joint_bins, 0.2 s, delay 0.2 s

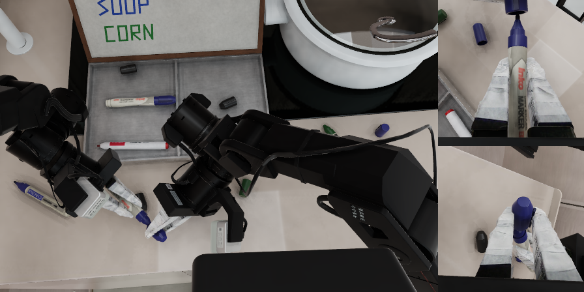R joints 54 135 -109 41 48 -143, 180 128 96, -53 65 -55, -15 56 81, 18. L joints -10 114 -71 63 -45 141, 223 176 84, -39 -65 -65, -69 68 -26, 16. Camera 99 39 684, 35 -1 -94, -3 -100 0

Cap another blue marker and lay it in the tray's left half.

127 130 134 122 129 126 0 128 129 127 128 129 128 0
